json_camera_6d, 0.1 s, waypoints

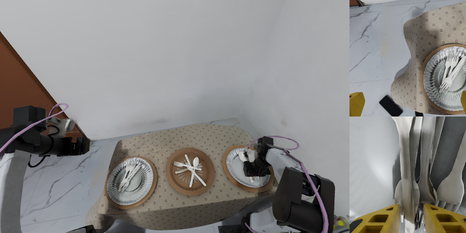R 387 291 757, 4 63 78, 100 -4 -2, 22. L -394 120 572, -2 27 96, 100 -6 4, 94. Camera 795, -2 -69 -73
{"right": {"position": [0.387, 0.291, 0.757], "rotation": [-0.015, -0.778, 0.628, 0.999, -0.037, -0.022], "gripper": 0.022}, "left": {"position": [-0.394, 0.120, 0.572], "rotation": [-0.072, -0.961, 0.267, 0.997, -0.063, 0.044], "gripper": 0.094}}

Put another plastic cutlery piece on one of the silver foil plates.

{"right": {"position": [0.382, 0.268, 0.732], "rotation": [-0.022, -0.772, 0.635, 1.000, -0.025, 0.004], "gripper": 0.023}, "left": {"position": [-0.394, 0.120, 0.572], "rotation": [-0.073, -0.961, 0.267, 0.997, -0.064, 0.044], "gripper": 0.094}}
